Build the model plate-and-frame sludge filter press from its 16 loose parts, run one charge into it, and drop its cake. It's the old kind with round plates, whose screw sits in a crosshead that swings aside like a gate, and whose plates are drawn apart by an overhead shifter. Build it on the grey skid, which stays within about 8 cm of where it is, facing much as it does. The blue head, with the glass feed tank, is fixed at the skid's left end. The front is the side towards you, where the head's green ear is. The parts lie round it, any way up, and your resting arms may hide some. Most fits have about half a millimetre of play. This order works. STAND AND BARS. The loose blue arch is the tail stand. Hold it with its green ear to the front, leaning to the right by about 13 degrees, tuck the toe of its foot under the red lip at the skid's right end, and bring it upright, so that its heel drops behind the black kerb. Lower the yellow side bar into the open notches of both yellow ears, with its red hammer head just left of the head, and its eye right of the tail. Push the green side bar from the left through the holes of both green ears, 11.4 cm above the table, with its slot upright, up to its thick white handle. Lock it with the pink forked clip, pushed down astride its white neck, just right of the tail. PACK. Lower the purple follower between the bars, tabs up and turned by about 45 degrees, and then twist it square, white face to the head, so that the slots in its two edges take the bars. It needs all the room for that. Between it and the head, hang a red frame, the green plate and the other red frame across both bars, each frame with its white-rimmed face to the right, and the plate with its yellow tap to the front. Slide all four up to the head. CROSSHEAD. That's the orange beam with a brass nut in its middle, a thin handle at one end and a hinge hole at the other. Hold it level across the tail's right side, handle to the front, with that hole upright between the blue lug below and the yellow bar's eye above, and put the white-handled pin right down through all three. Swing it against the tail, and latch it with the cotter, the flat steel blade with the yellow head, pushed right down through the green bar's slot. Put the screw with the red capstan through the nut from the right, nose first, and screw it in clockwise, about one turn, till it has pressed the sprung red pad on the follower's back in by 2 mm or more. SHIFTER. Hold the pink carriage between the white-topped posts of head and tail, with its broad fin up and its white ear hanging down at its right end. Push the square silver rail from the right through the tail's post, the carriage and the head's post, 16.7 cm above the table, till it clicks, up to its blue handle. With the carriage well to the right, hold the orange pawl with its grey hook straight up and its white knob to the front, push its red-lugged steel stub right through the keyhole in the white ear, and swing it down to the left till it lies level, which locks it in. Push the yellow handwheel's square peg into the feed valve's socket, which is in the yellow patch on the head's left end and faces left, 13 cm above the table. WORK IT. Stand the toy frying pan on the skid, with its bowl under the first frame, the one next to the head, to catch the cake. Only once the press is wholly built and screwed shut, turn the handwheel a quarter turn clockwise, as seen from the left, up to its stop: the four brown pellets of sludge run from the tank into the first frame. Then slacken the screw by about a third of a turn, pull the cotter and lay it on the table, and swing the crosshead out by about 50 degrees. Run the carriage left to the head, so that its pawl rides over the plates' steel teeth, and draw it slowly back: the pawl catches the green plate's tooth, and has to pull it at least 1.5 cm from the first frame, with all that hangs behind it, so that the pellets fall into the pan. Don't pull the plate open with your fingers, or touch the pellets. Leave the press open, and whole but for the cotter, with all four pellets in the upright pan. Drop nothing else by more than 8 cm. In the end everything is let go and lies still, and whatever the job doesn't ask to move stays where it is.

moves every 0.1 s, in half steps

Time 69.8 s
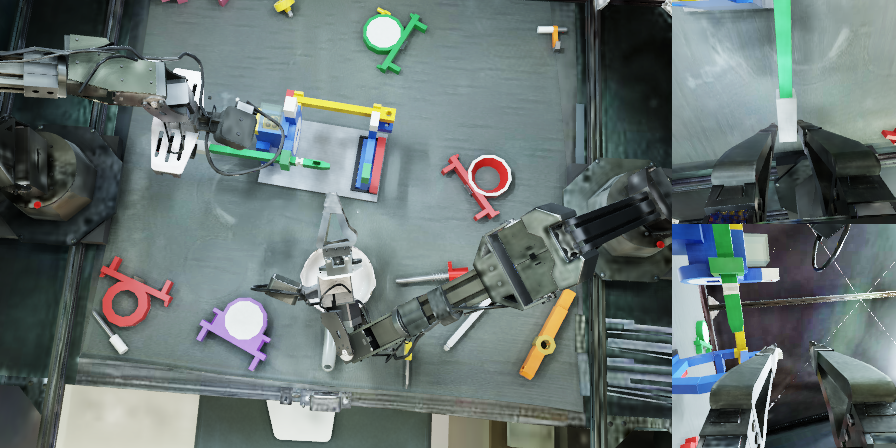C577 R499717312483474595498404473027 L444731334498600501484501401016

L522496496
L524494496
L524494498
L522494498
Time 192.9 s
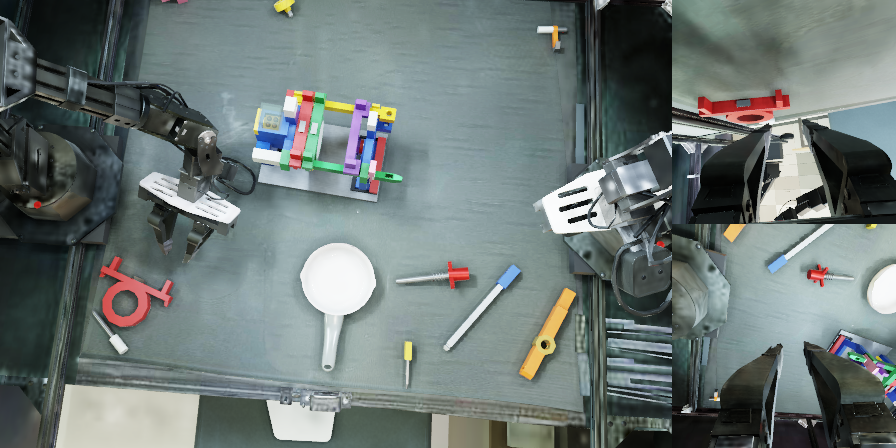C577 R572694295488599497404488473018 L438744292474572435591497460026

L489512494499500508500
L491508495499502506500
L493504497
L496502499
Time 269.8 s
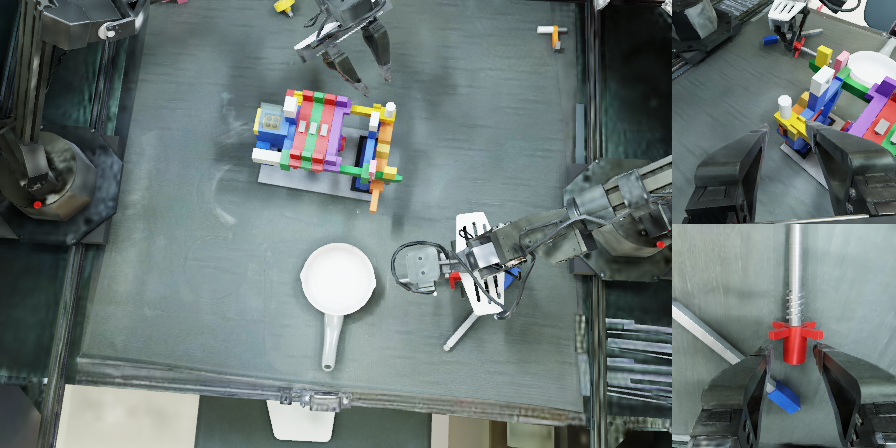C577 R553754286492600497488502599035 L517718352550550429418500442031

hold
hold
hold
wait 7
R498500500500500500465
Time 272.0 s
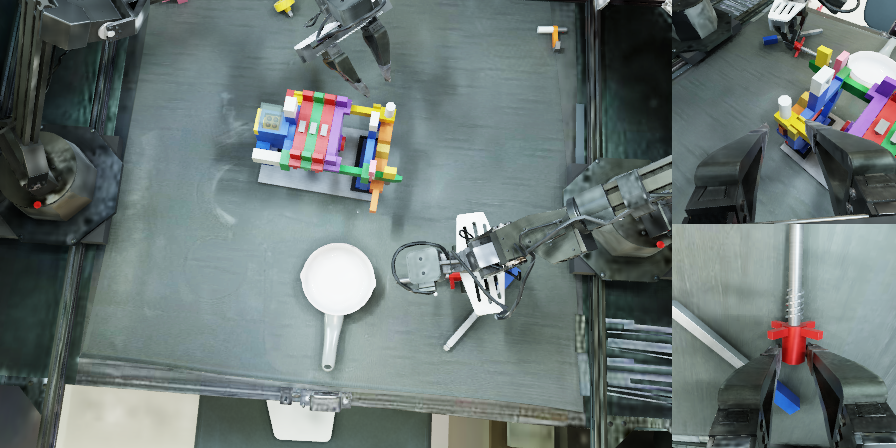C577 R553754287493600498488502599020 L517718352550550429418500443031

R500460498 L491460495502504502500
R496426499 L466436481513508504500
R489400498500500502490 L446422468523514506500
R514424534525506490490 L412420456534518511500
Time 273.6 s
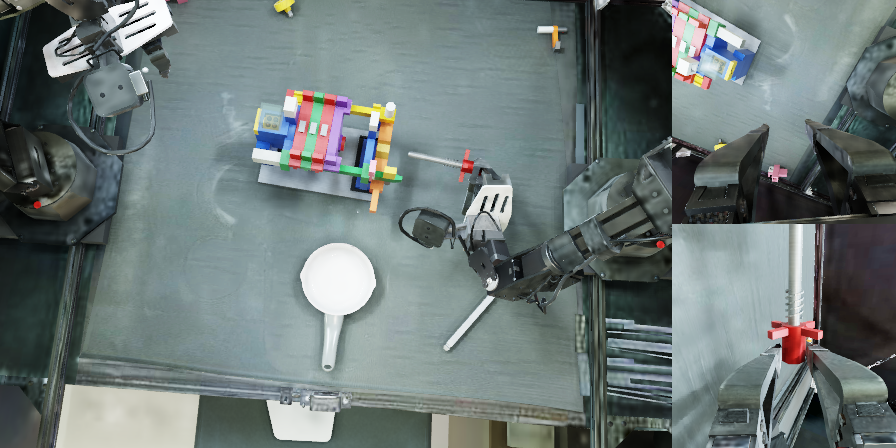C577 R556737329494541591504409542020 L439688340516599494408513463031

R458490513513492506490 L426534520526494512500
R471494507505496505490 L458544515516496510500
R485494505 L482550511508498509500
R494494501 L497538507503498508500
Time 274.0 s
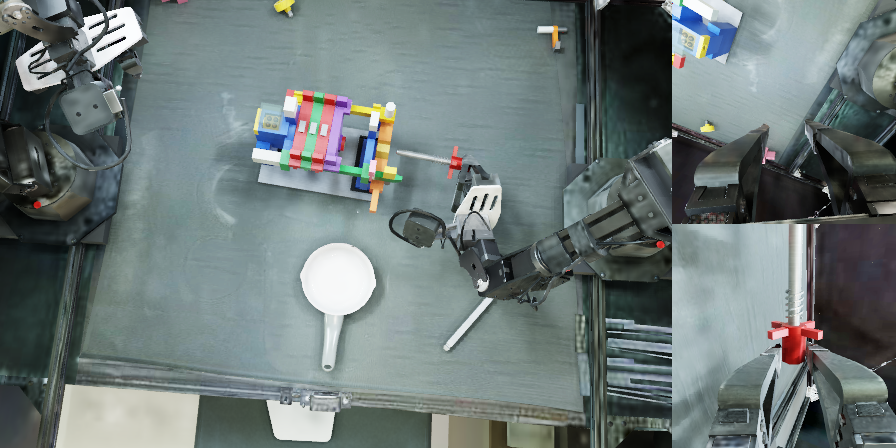C577 R552737330492538592504408539020 L431692342514599504408514463031

R494494499 L503526506501500508500
R496494501 L505518503501500506500
R496494501 L505516503499500506500
R496496501 L505514503499500506500
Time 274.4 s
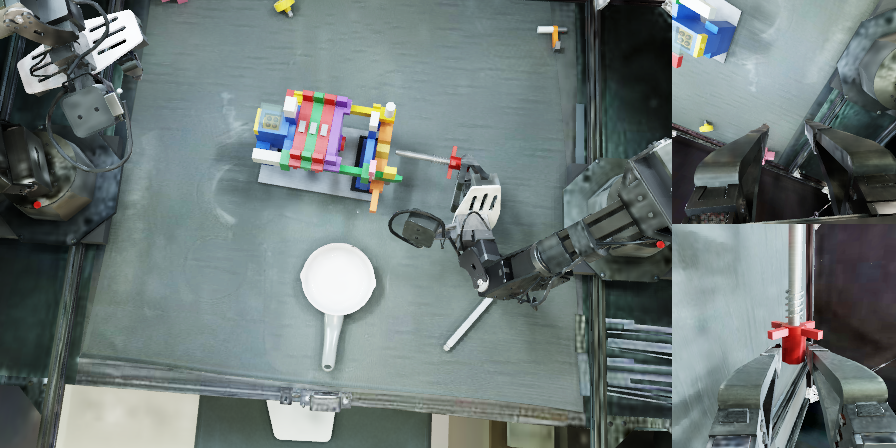C577 R552737330491538592504408538020 L431693342514599505408515463031

R498496498 L505514503499500508500
L505512503499500506500
L502508502
L502504502
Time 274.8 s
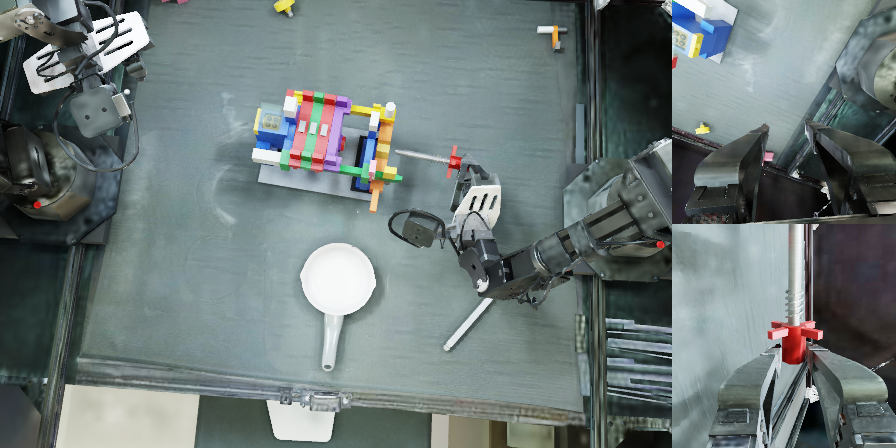C577 R552736330491537592505408538020 L431695342511599504408512462031

hold
hold
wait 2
R496498499498498498490
R492500499
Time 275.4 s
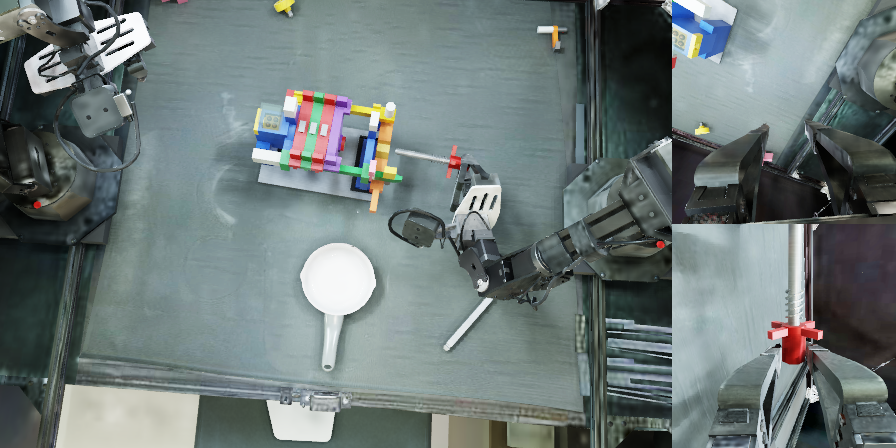C577 R551736330491538592505408538020 L431695342511599504408512462031

R491500497
R492502499
R494502501
R492502501
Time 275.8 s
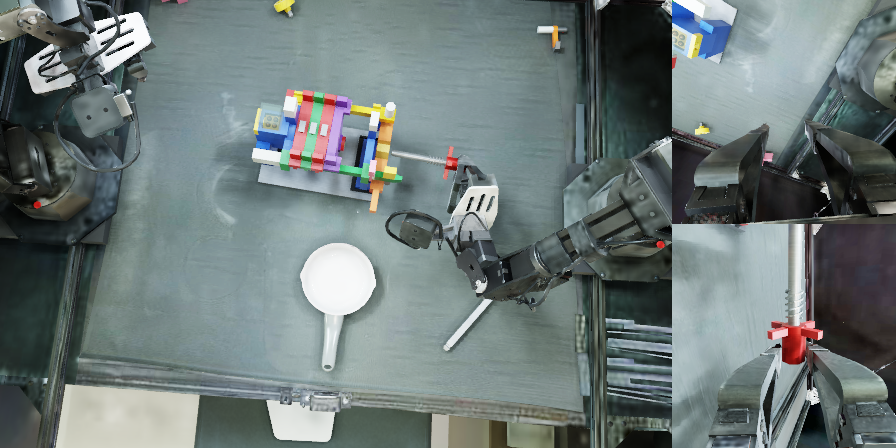C577 R550736329490538592505408539020 L431695342511599504408511462031

R494502503
R495504505
R494504503
R495504505
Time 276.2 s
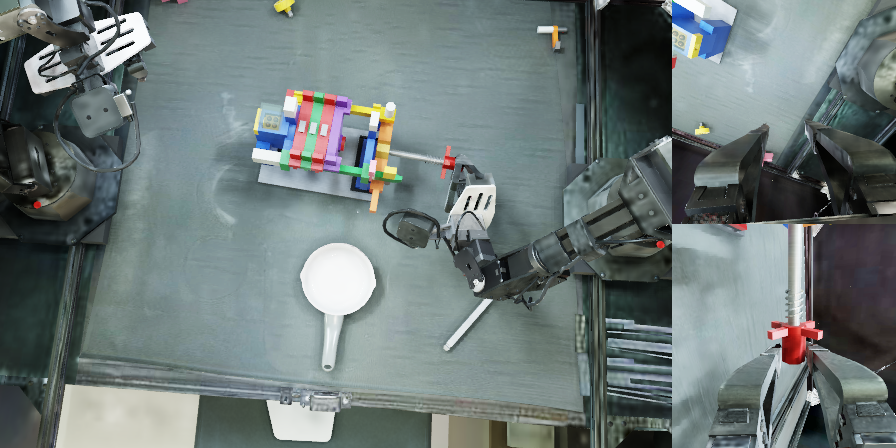C577 R549735330490538592506408539020 L431695342511599504408511463031

R494506503
R493506505
R490506504
R490506504
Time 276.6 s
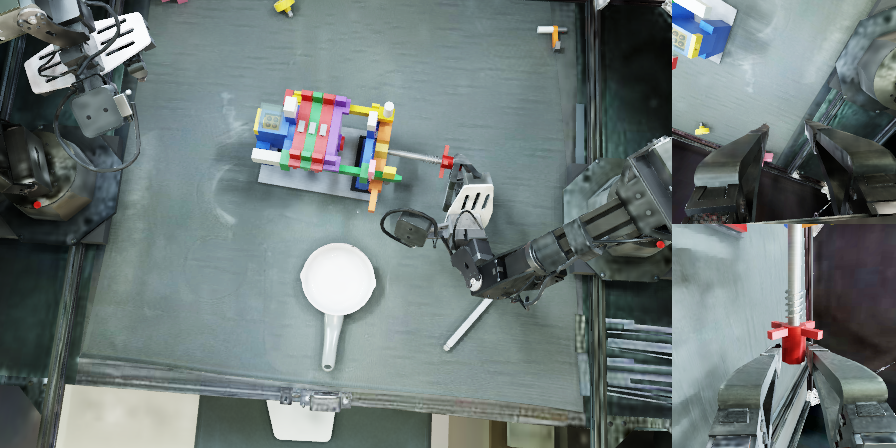C577 R548735330490538592506408539020 L431695342511599504408511463031

R490504504
R490504504
R490506504
R490506504
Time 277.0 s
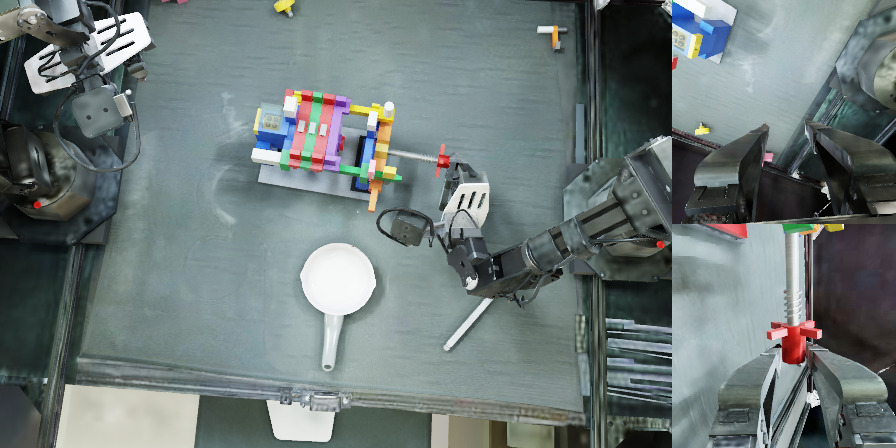C577 R547735330490538592506408539020 L431695342511599504408511463031

R492506503
R492506503
R490506504
R490504504
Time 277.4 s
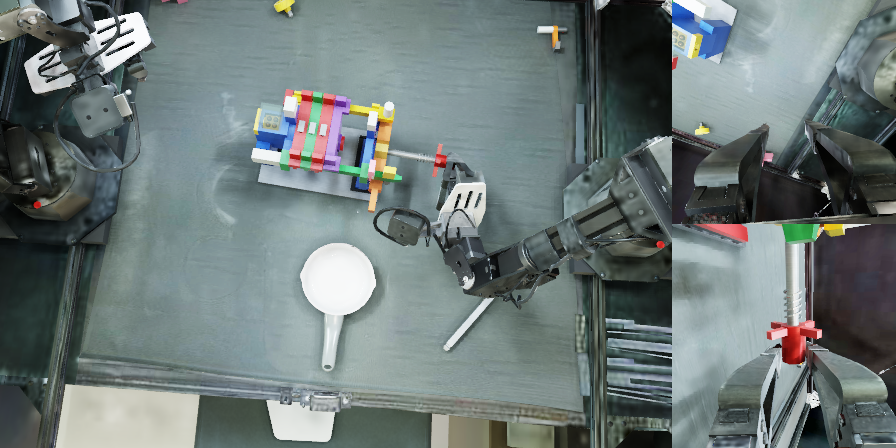C577 R546735331490538592505408539020 L431695342511599504408511463031

R487504504
R483504505
R483504505
R485504505
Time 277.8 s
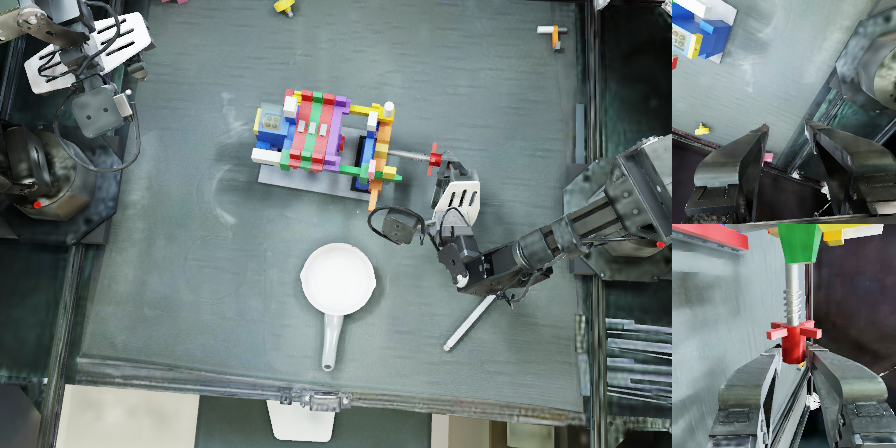C577 R544735331490538592505408539020 L431695342511599504408511463031

R483504505
R483504505
R483504505
R483504505
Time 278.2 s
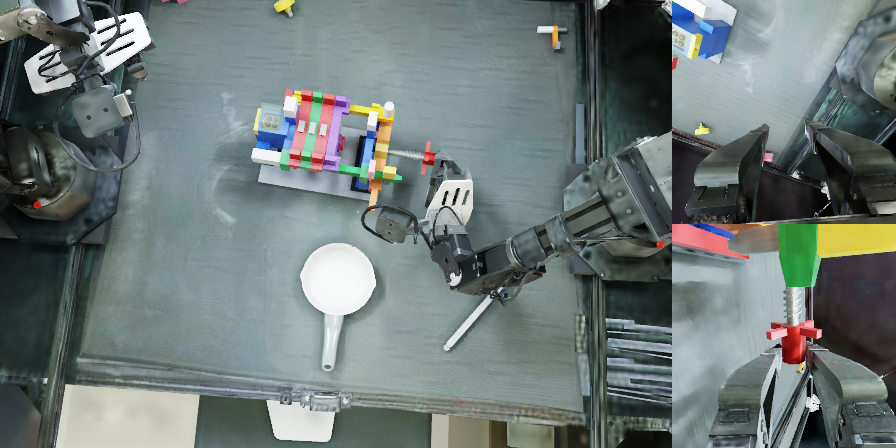C577 R541735332490538592505408539020 L431695342511599504408511463031

R483504505
R483504505
R483504505
R484504503
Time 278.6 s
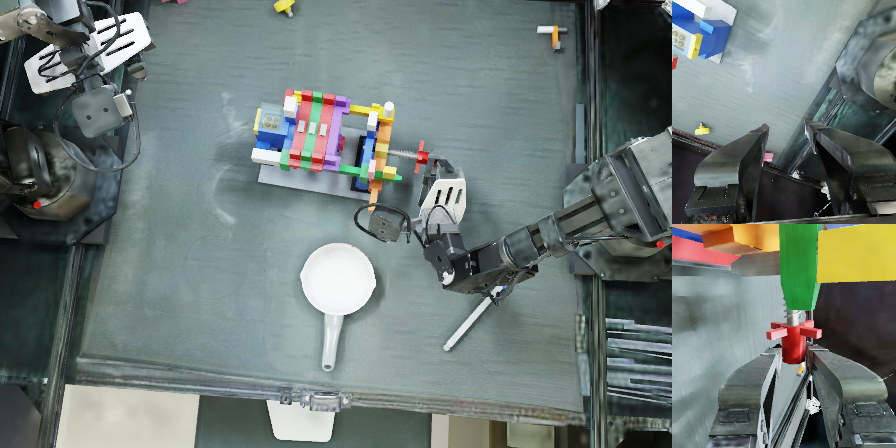C577 R539736332490538592505408539020 L431695342511599504408511463031

R483504505
R480504503
R485504505
R485504505
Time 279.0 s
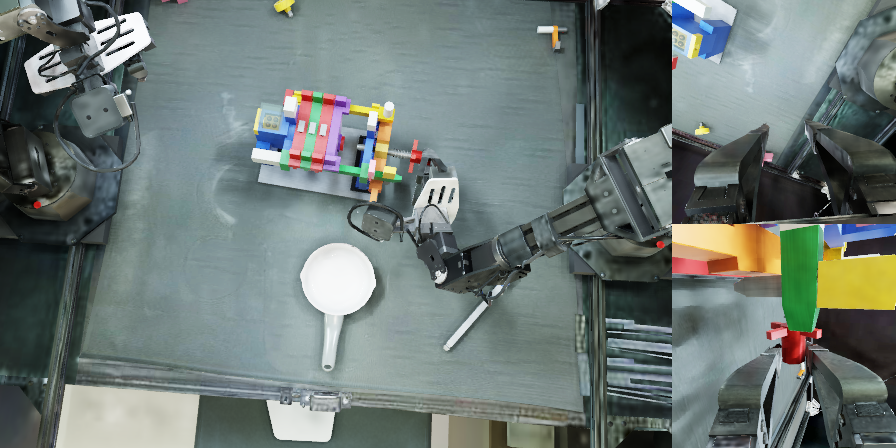C577 R536736332490538592505408539020 L431695342511599504408511463031

R483504505
R482502503
R482504503
R484504503
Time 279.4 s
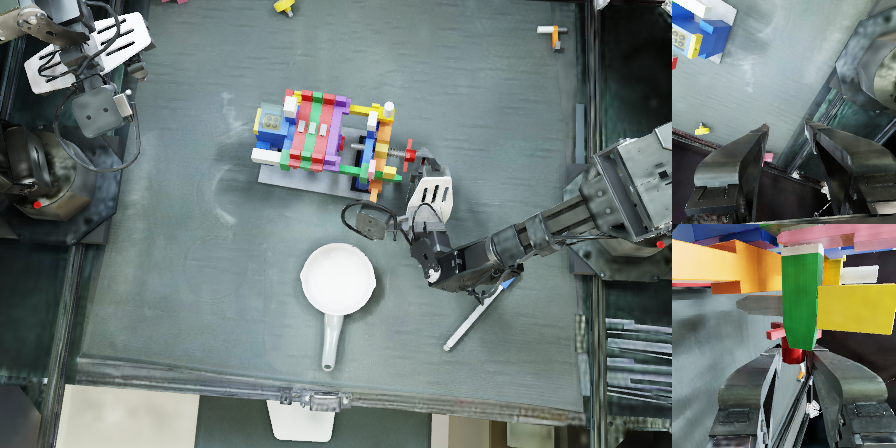C577 R534736333491538592505408539020 L431695342511599504408511463031

R485504505
R485504505
R484502503
R486504502
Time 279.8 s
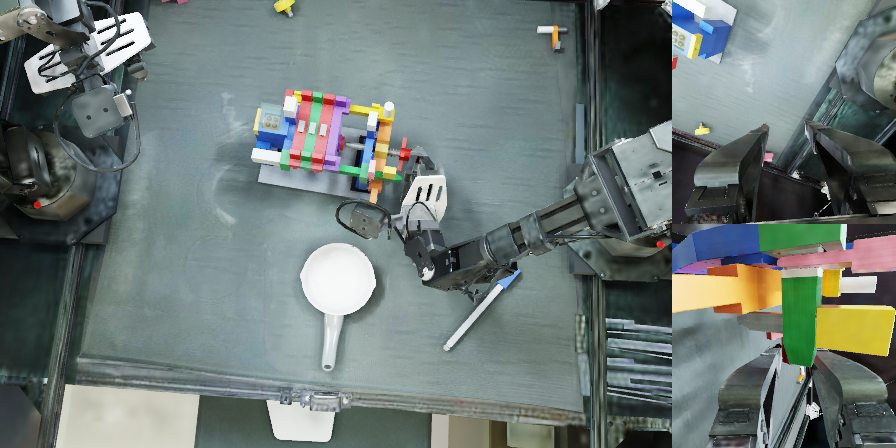C577 R532736333491538592505408539020 L431695342511599504408511463031

R490504502
R494504501
R494504501
R494502501
R494502501
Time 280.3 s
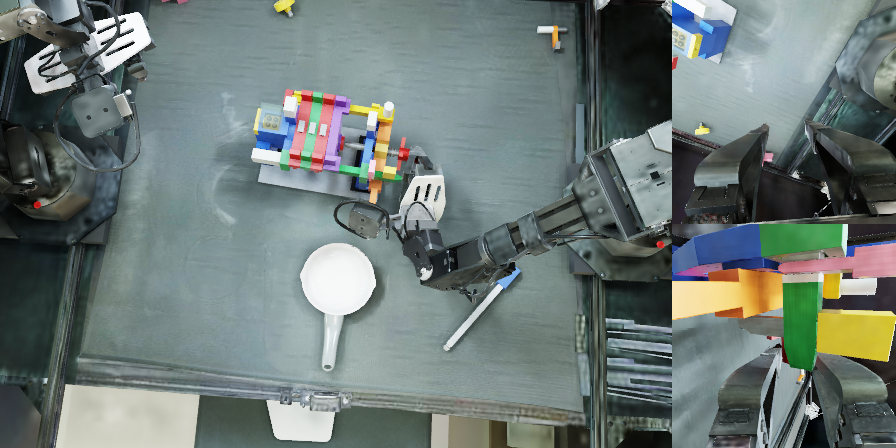C577 R532736333491538592505408538020 L431695342511599504408511463031

R500500500500500500490
hold
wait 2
R500502502492500501490
R498502500486500502490
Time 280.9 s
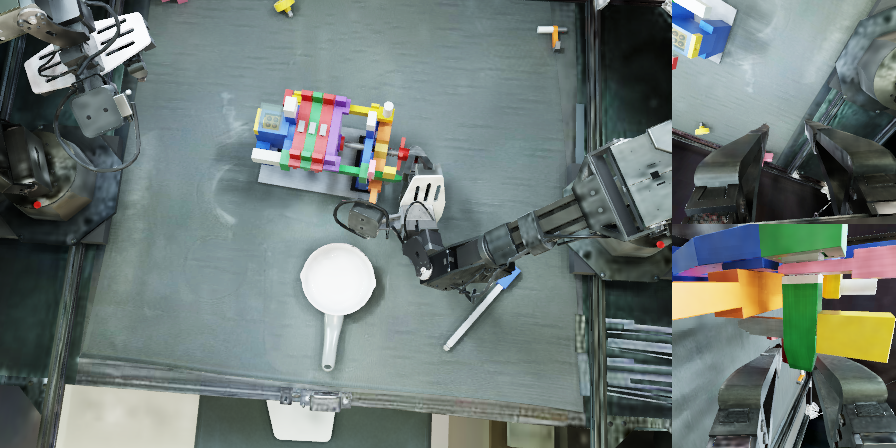C577 R532736333491538592505408539020 L431695342511599504408511463031

R498502500472502505490
R496504501463500506490
R496504503457500509490
R496506501455500509490
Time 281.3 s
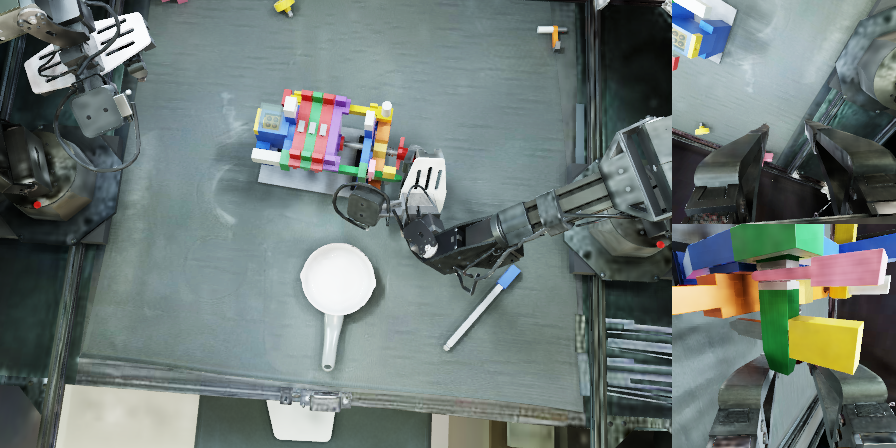C577 R531736333490557581509419558020 L431695342511599504408511463031

R498506500457500509490
R498506500457500509490
R498506500457500509490
R498506500455500509490
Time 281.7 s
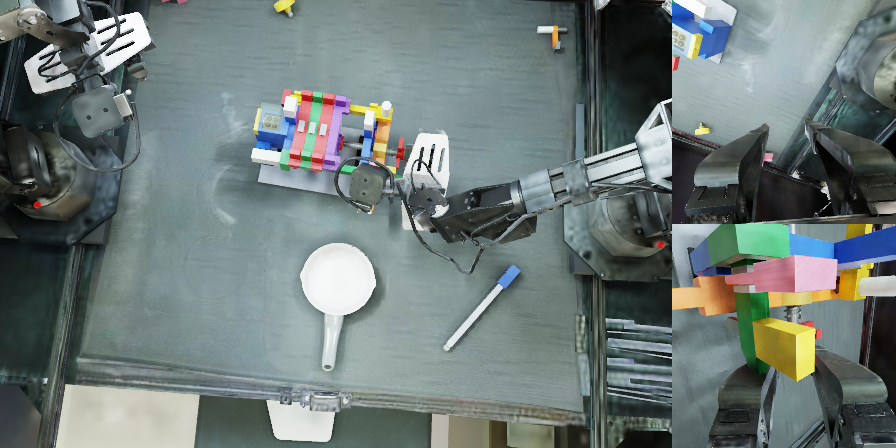C577 R531736333488576564512437577020 L431695342511599504408511463031

R500508498455500509490
R500506498455500509490
R498508498455502511490
R500506498457502511490
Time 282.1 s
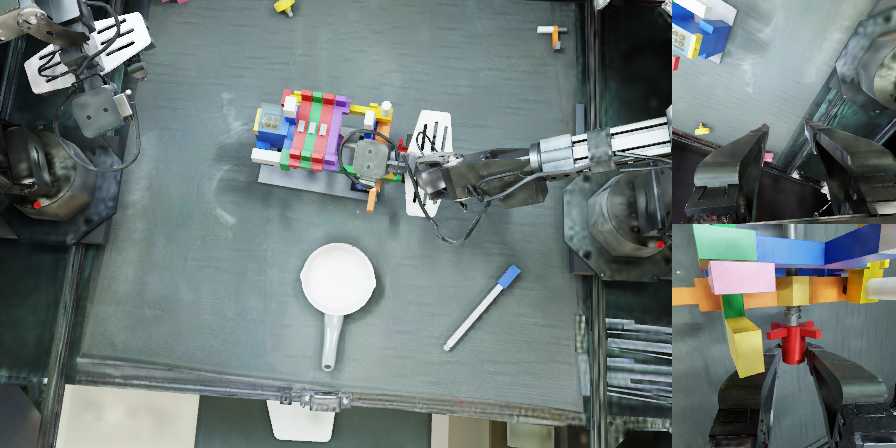C577 R531736333484589543514459590020 L431695342511599504408511463031

R499506496455502511490
R499508494455504509490
R499506494453504510490
R497506494453504510490
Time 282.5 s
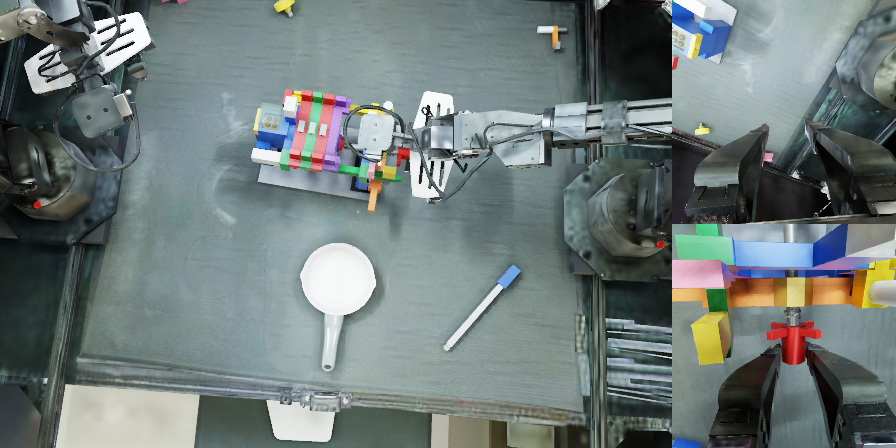C577 R531737332479596519514484598020 L431695342511599504408511463031

R497504494453506510490
R495504495453506510490
R495502493453506510490
R495502493453508510490
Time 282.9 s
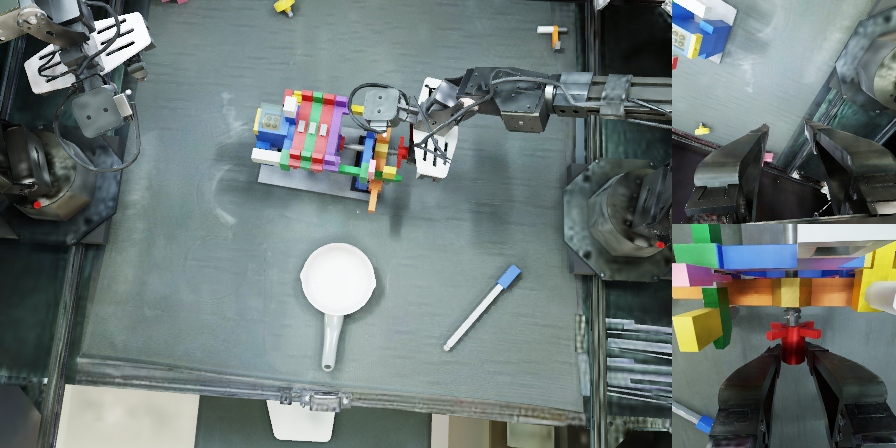C577 R531737332475597494514510598020 L431695342511599504408511463031

R495502493453506510490
R495502493453506510490
R495500493453506508490
R493500495453506508490
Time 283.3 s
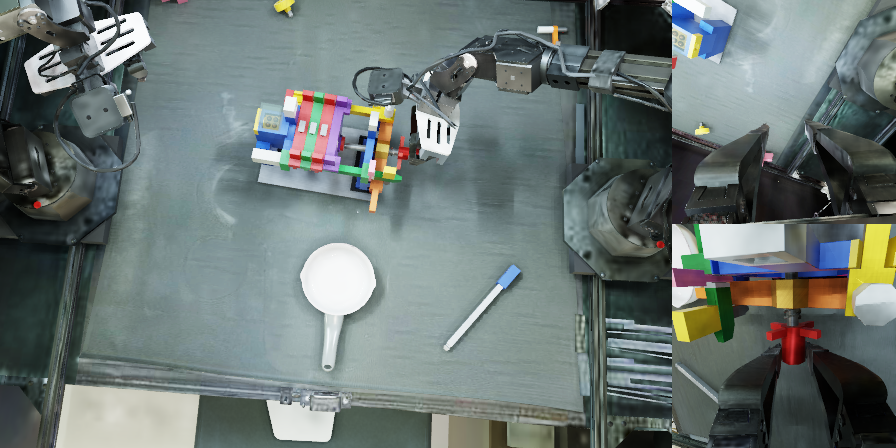C577 R531737331471591469515536592020 L431695342511599504408511463031

R493500495453504510490
R493500495453504510490
R493498495453504510490
R493498497455504509490
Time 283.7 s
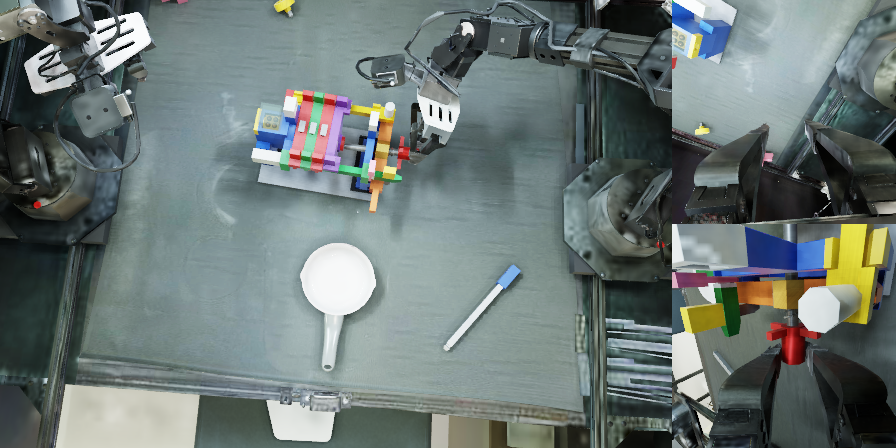C577 R531737331467578447513560579020 L431695342511599504408511463031

R493496495455502509490
R493498495455502509490
R495498497455504509490
R493496497455504509490
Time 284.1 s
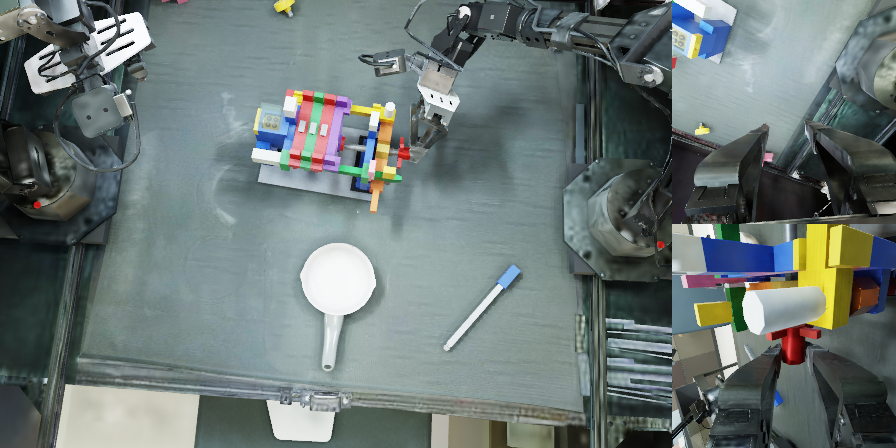C577 R531736331464563431511577563020 L431695342511599504408511463031

R495498497455502509490
R493496497455502509490
R493496497455502509490
R495496497455502511490
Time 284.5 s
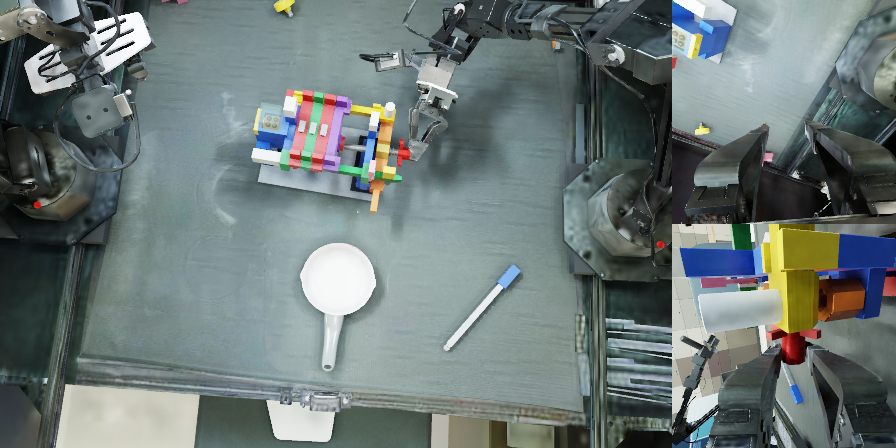C577 R531736330462538416507592538020 L431695342511599504408511463031

R495496497455504511490
R493496497455504511490
R494496499455502509490
R496496499457502509490
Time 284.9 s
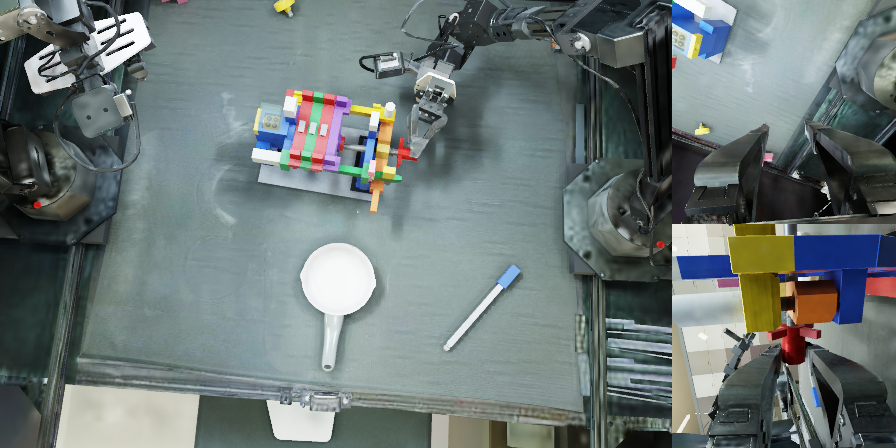C577 R531735330461512409503599512020 L431695342511599504408511463031

R496496499465504510490
R496496499471504509490
R496498499483504507490
R496498499493502505490
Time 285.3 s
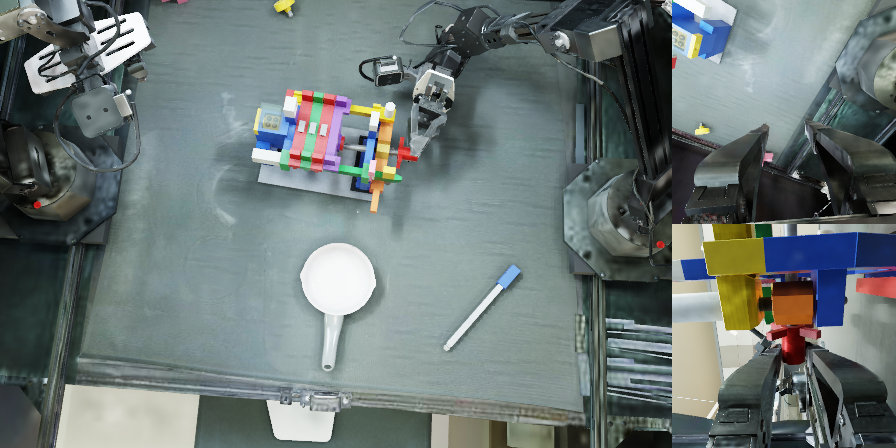C577 R531735330460498408501600498020 L431695342511599504408511463031

R496498499
R494498499
R495500497
R496498499
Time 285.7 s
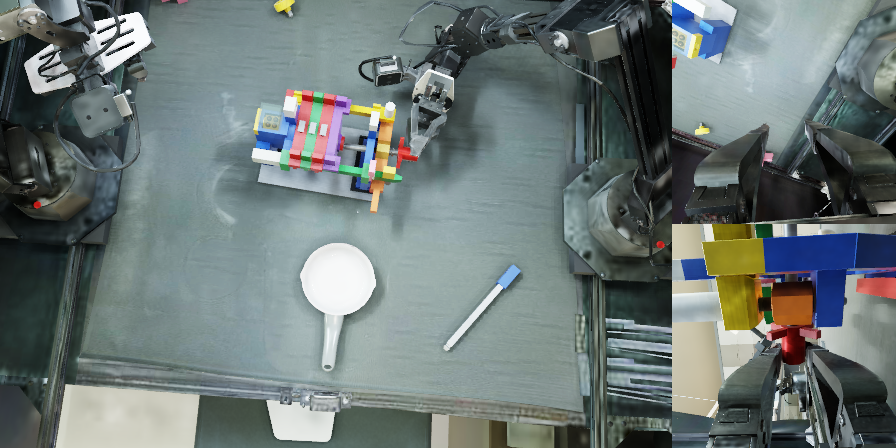C577 R531735330460497408500600497020 L431695342511599504408511463031

R496498499
R496498499
R498498498
hold
hold
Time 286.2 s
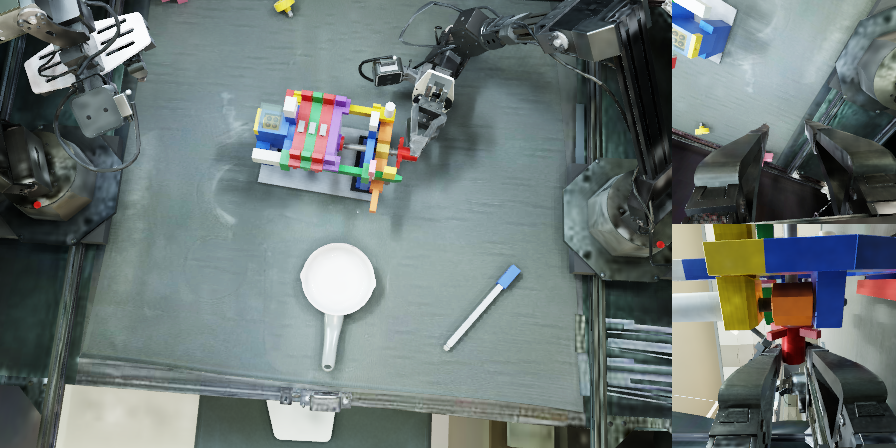C577 R530735330460497409500600497020 L431695342511599504408511463031

hold
hold
R500498500500500500514
R502498502500498500514
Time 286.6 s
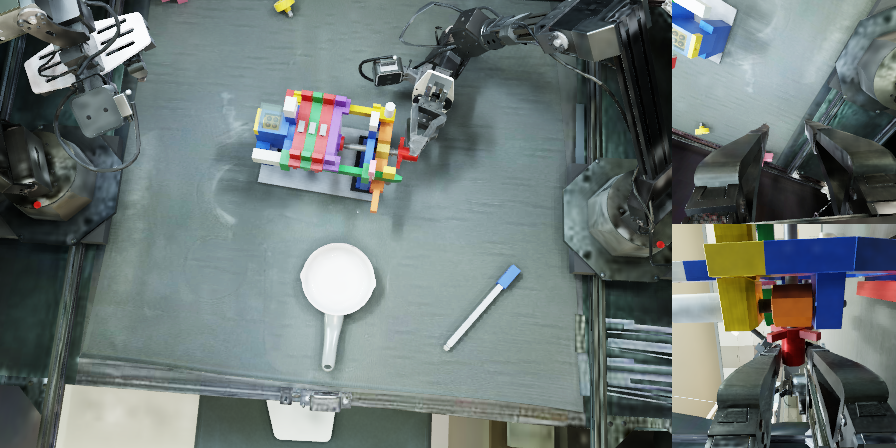C577 R530735330459497409499600497021 L431695342511599504408511463031

R504498499500498500512
R506502499
R506500499514496498500
R506502497526496496500
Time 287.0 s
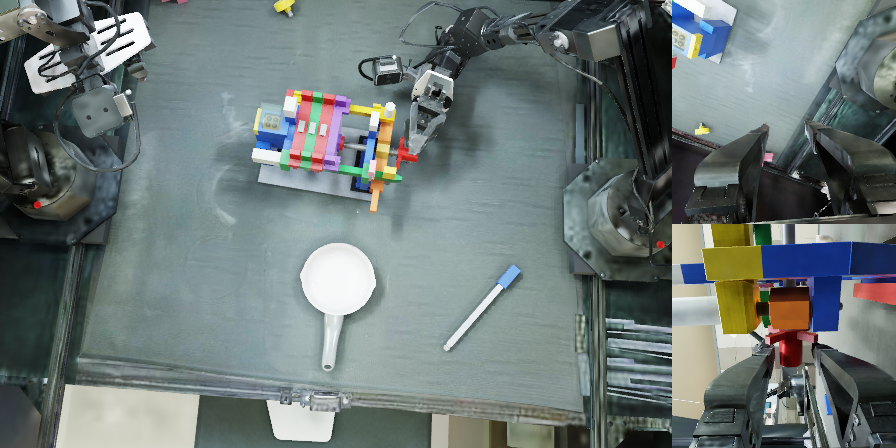C577 R530736331458500409500600500032 L431695342511599504408511463031

R506500499549496492500
R506498497563496488500
R508498497570496484500
R507502495574494484500
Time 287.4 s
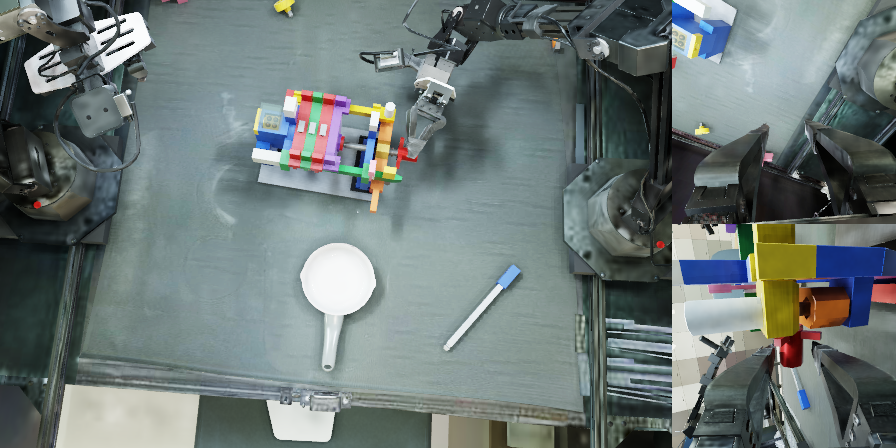C577 R530736331460536416507593536032 L431695342511599504408511463031

R507504495574494484500
R508504497575496486500
R508504501575496486500
R507504503575496486500
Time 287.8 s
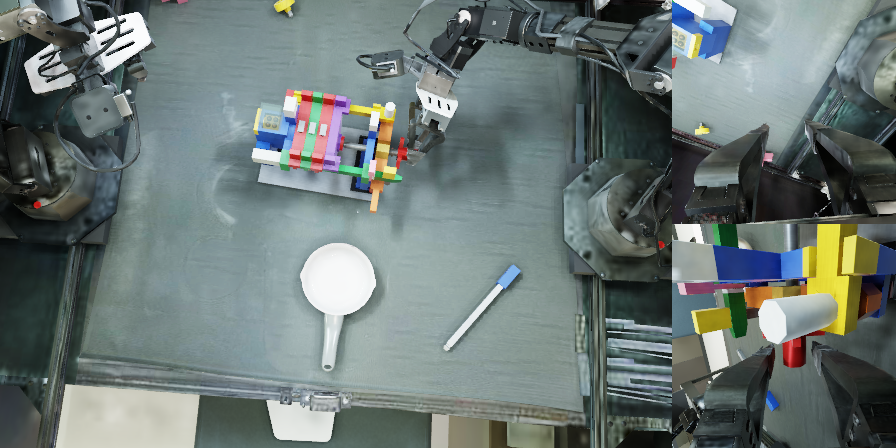C577 R530737331465572440513568572032 L431695342511599504408511463031

R507506505575496486500
R507504507575498486500
R507504507575498486500
R504504512577496485500
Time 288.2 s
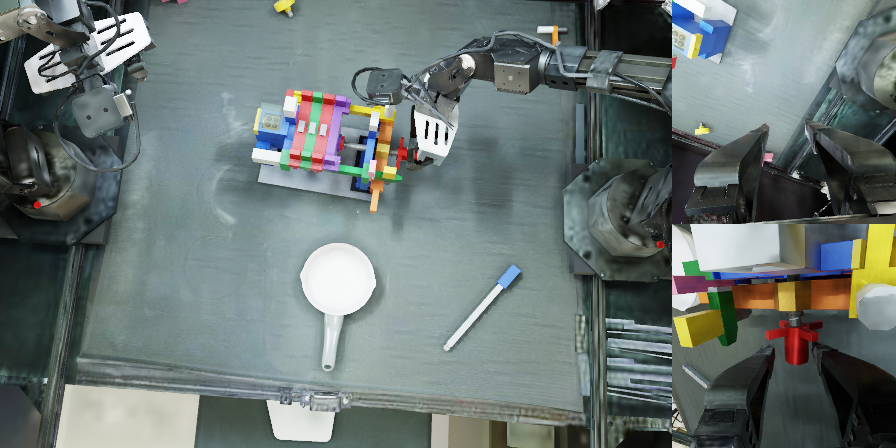C577 R531737331473593476519530594032 L431695342511599504408511463031

R502502512565494489500
R500500512552494493500
R501498516532496497500
R498496514516498499500
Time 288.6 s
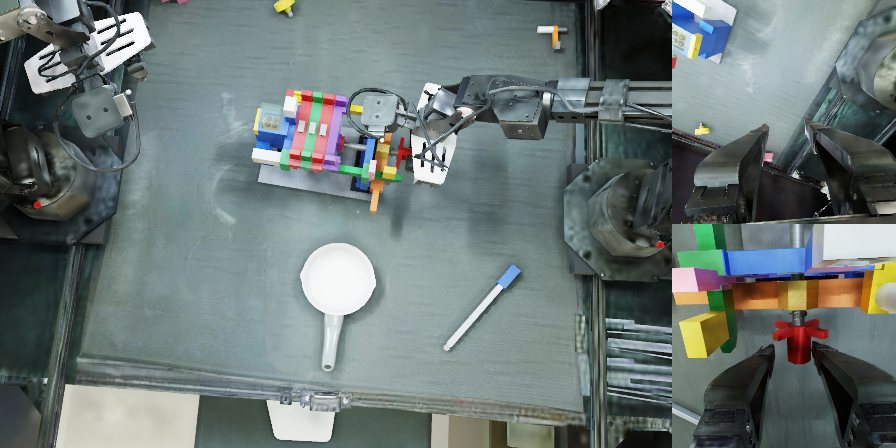C577 R531738331477597499517505599032 L431695342511599504408511463031

R500498512508500499500
R499500508
R499498508
R499498506
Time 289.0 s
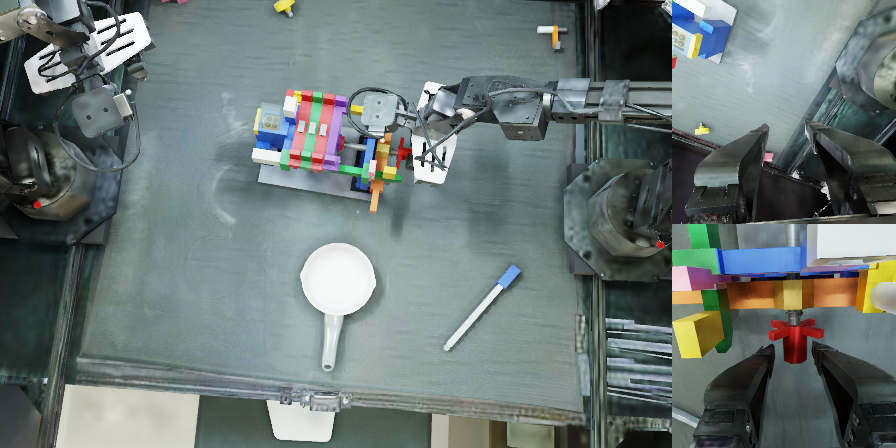C577 R531738332478597501517503599032 L431695342511599504408511463031

R499498504
R497498505
R496498503
hold
